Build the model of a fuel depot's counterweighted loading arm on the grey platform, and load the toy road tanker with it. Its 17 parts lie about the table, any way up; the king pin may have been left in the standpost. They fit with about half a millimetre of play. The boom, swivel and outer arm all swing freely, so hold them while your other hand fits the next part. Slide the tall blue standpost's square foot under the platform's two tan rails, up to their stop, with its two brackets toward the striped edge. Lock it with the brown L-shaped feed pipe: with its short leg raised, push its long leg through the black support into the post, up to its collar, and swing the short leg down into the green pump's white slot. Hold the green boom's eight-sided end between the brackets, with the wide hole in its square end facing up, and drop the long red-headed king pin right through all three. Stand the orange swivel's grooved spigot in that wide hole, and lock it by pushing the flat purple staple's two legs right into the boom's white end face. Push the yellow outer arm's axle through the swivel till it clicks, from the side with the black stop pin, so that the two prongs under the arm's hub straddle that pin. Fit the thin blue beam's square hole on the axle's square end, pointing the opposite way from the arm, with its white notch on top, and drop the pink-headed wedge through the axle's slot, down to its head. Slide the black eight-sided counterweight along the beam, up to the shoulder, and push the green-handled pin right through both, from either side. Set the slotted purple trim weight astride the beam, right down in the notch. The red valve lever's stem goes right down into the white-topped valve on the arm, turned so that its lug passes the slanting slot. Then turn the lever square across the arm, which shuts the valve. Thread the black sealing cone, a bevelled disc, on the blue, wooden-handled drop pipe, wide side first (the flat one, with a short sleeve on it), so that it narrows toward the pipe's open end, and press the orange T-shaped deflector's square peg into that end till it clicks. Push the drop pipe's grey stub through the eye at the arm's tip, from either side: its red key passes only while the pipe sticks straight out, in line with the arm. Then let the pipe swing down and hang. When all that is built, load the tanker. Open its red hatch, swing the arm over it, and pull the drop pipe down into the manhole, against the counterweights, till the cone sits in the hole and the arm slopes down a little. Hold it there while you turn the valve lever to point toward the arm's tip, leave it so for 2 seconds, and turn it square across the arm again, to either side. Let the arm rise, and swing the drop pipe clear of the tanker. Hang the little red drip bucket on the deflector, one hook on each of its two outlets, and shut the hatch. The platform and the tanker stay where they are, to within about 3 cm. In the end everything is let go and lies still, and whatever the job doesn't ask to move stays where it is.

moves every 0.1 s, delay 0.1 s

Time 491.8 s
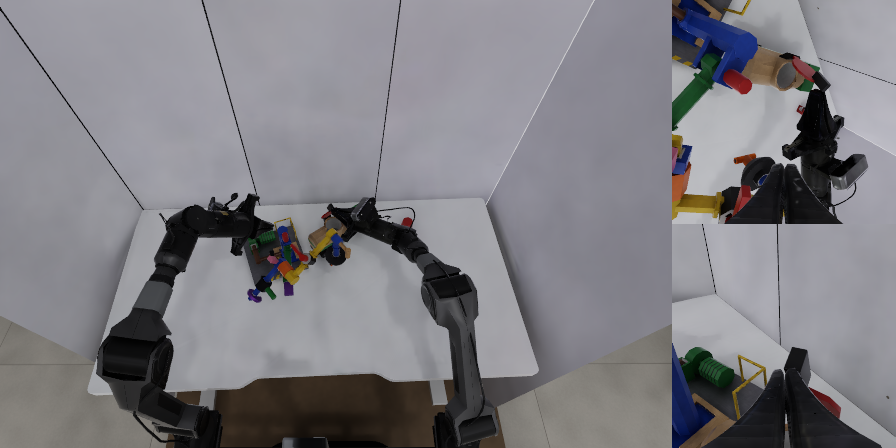C556 R494723417416514552553500585000 L457693380557569544534431565000

R486498517498502498500
R490500513
R491501511
R492501510
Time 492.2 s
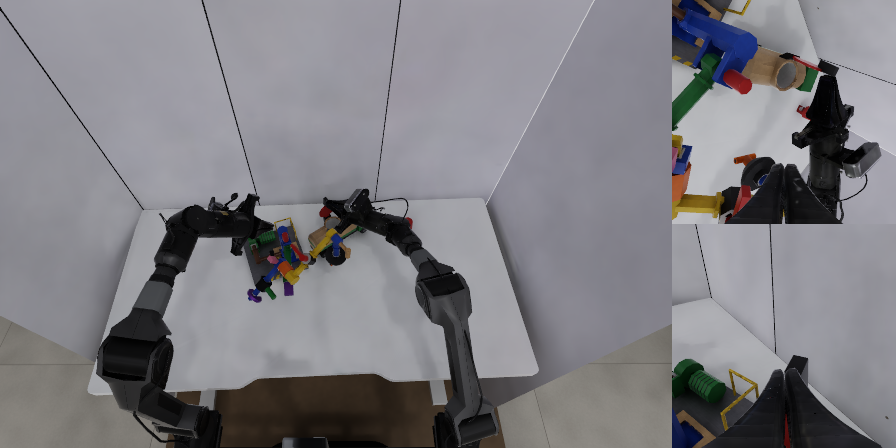C556 R490722421416516552553500585000 L457693380557569544534431565000

R492501510
R494501507
R495501507
R494501507
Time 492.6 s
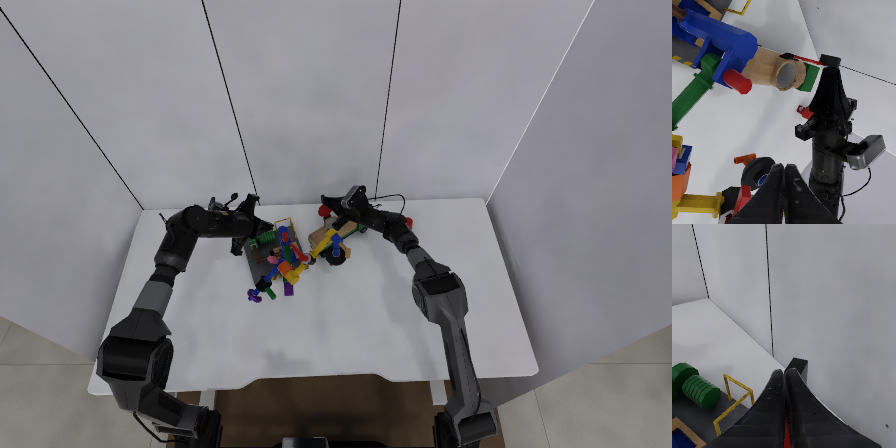C556 R489722423416516552553500585000 L457693380557569544534431565000

R495501507
R495501507
R494501507
R495501506
